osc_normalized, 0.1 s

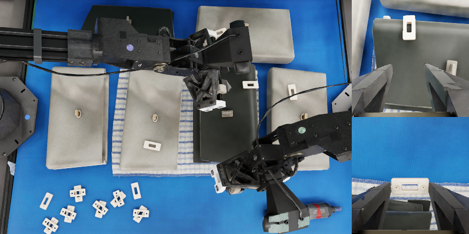R -162 -108 114, -33 25 -91, -15 94 32, 38. L 61 -88 154, 7 -63 -77, -99 -10 -1, 32. Camera -159 12 778, 21 1 -98, 1 -100 -1

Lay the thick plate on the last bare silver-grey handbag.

[0.079, 0.058, 0.052, 0.178, -0.020, -0.063, 0.10, -0.015, 0.089, 0.031, -0.108, -0.013, -0.006, -0.07]
